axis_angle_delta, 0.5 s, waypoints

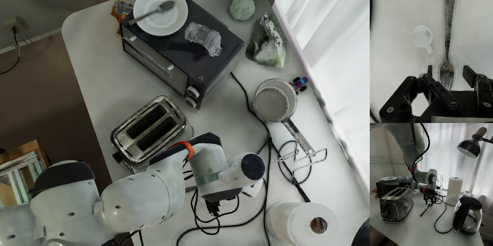R 605 -100 22, -18 3 -98, 14 99 0, 55. Camera 475 -121 1256, 9 20 -98, 91 -41 0

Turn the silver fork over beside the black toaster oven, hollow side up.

position: 0.4 -0.1 -0.5; gripper: 1.0
